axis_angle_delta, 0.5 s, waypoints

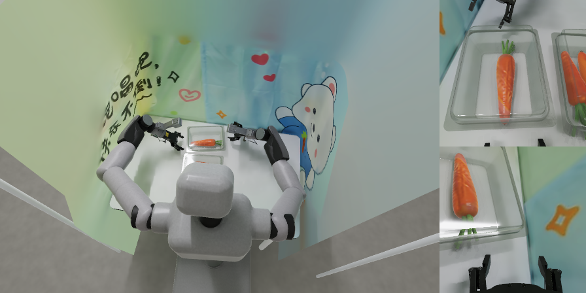R 601 -57 70, 45 62 -64, 88 -16 45, 70. L 514 221 52, 8 -62 -78, -99 -11 -1, 70. Camera -194 -33 1319, 48 3 -87, 7 -100 1

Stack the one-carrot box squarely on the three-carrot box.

right position: -0.3 2.3 -1.8; rotation: -0.26 0.96 -0.10 0.1
left position: 0.1 -2.2 -2.0; rotation: 0.09 0.99 -0.07 0.4
